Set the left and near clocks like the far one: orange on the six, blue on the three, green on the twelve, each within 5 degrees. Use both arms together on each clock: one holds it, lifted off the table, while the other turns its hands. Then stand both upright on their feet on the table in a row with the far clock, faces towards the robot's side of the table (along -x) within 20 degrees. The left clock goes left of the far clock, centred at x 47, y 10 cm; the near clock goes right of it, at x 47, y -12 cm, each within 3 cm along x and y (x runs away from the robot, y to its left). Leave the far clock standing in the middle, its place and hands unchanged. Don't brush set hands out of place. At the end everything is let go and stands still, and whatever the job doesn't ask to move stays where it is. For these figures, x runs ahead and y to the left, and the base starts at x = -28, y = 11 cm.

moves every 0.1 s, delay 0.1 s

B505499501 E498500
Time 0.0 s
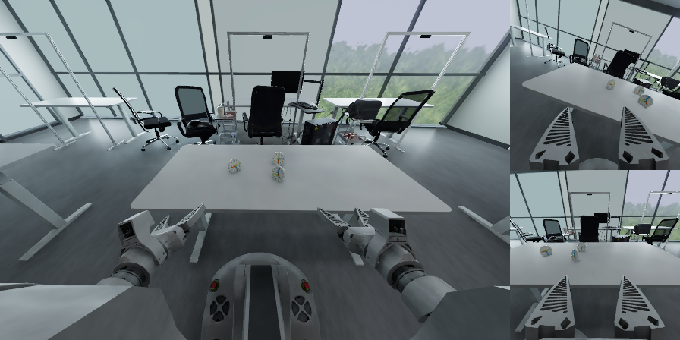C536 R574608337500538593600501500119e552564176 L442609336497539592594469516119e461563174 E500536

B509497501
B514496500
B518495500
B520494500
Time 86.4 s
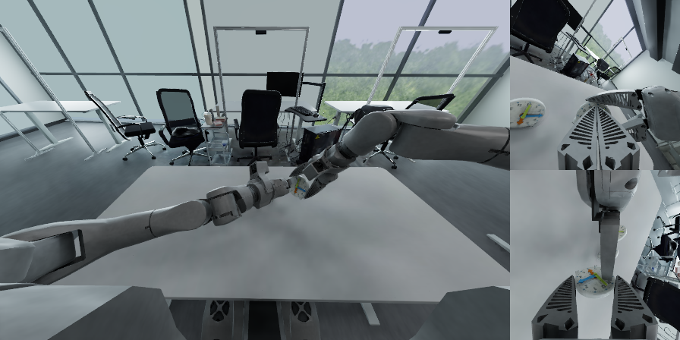C536 R548602362471588537454453575095e633535270 L544594363571532563563432463000e401561287 E500536

L500498500
L500498500
L500498500
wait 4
L500499500
L501499499
hold
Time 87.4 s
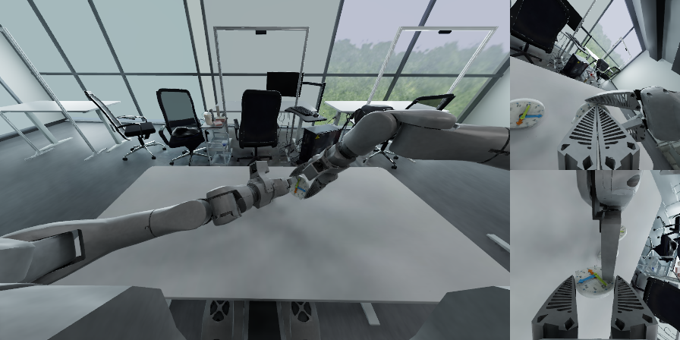C536 R548602362471588537454453575095e633535270 L544594363571532563563432463000e401561287 E500536

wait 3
L499500501
L498500503501499500500
L496500504
L495501505500498500500
L494501504
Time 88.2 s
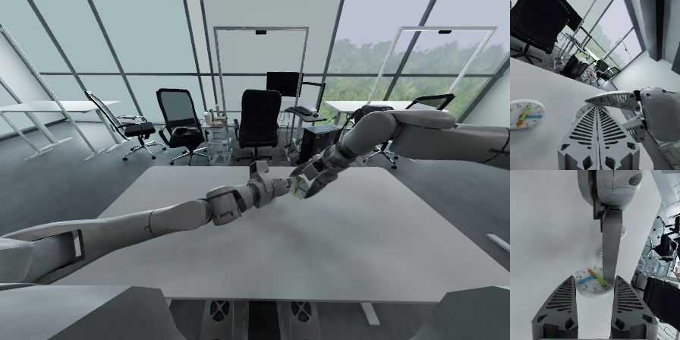C536 R548602362471588537454453575095e633535270 L543594364571531564564432463000e400560287 E500536

L493500502
L493499498
L493498495
L492497493
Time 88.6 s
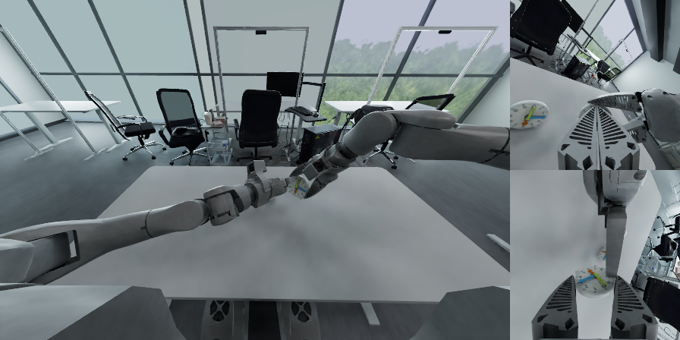C536 R548602362471588537454453575095e633535270 L541593364570531564564433463000e399559286 E500536

L491497493
L492498494
L494499495
L495499496
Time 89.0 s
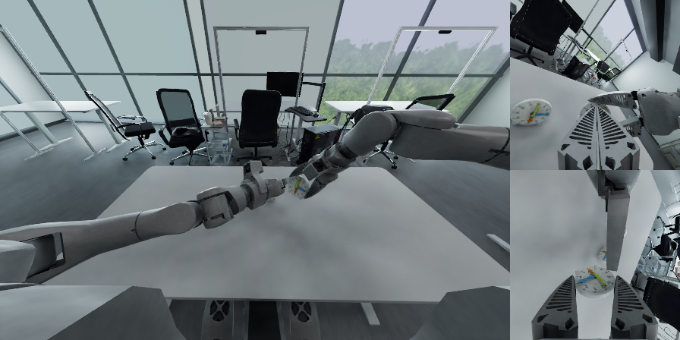C536 R548602362471588537454453575095e633535270 L538592361570531564564433463000e396557284 E500536

L495499497
L495499497
L496499497
L496499497
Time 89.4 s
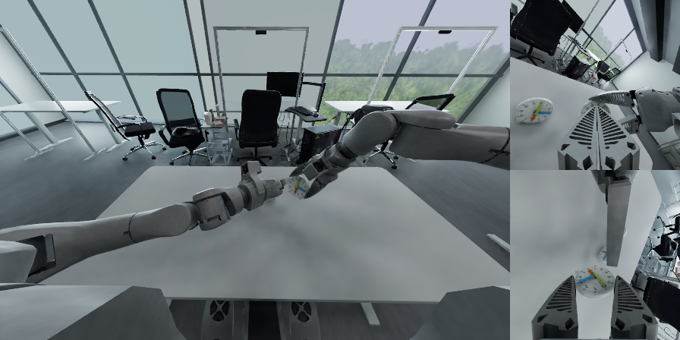C536 R548602362471588537454453575095e633535270 L537591360570531564564433463000e395556283 E500536

L497499498
hold
hold
hold
